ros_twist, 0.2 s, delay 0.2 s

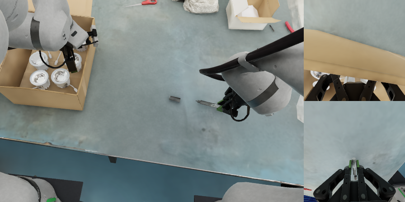R 395 -289 37, 3 25 -97, -99 14 1, 15. L 500 291 43, 0 0 -100, -93 -38 0, 79. Camera 0 0 850, 42 -3 -91, 10 -99 8

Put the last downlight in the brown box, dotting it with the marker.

right_twist: {linear: {x: 0.000, y: 0.000, z: 0.000}, angular: {x: 0.00, y: 0.00, z: 0.00}}
right_gripper: {position: 0.000}
left_twist: {linear: {x: -0.001, y: 0.000, z: 0.186}, angular: {x: 0.00, y: 0.00, z: 0.00}}
left_gripper: {position: 0.078}
